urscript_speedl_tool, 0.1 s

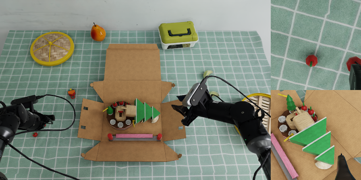R 149 655 301, -64 62 45, 58 1 81, 35. L -364 774 263, -4 98 20, 97 -1 25, 3. Camera 851, 0 88 47, 100 0 0

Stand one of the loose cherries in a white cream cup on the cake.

speedl(in_tool([0.000, 0.000, 0.000, 0.00, 0.00, 0.00]), a=5) # right
rq_move(165) # right
speedl(in_tool([-0.019, 0.141, -0.029, -0.08, -0.05, 0.14]), a=5) # left
rq_move(255) # left
